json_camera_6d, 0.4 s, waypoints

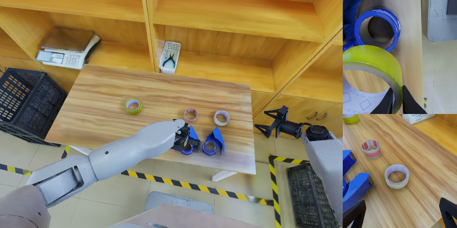R 434 26 812, -64 -29 71, 68 -66 34, 90. L 28 152 837, -1 45 89, -29 85 -43, 12. Base. Head 11 63. Camera 946, 0 -46 -89
{"right": {"position": [0.434, 0.026, 0.812], "rotation": [-0.368, -0.696, -0.616, 0.675, -0.656, 0.338], "gripper": 0.090}, "left": {"position": [0.028, 0.152, 0.837], "rotation": [0.955, 0.268, -0.122, -0.295, 0.851, -0.435], "gripper": 0.012}, "base": [0.000, 0.000, 0.000], "head": [0.200, 1.103]}

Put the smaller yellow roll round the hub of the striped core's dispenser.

{"right": {"position": [0.434, 0.026, 0.812], "rotation": [-0.369, -0.696, -0.616, 0.676, -0.656, 0.337], "gripper": 0.090}, "left": {"position": [0.068, 0.191, 0.838], "rotation": [0.951, 0.275, -0.138, -0.305, 0.905, -0.298], "gripper": 0.000}, "base": [0.000, 0.000, 0.001], "head": [0.200, 1.105]}
